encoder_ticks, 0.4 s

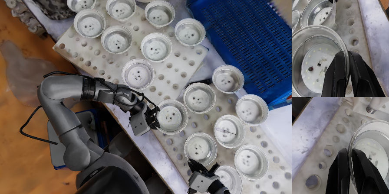R joints -38 -79 57 -9 30 -26 47, 220 -97 85, 1 81 -58, 88 27 39, 7. L joints 76 115 65 -33 -39 -13 -31, 204 71 136, 16 -77 -62, -87 19 -46, 6. Camera 132 43 849, 15 18 -97, 77 -64 0
1617,1144,2695,1947,2394,1747,2578,7,2916,3358,2782,1678,1599,1895,1693,6

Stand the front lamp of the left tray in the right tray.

1615,1149,2698,1947,2390,1755,2582,0,2948,3397,2762,1722,1646,1847,1745,0
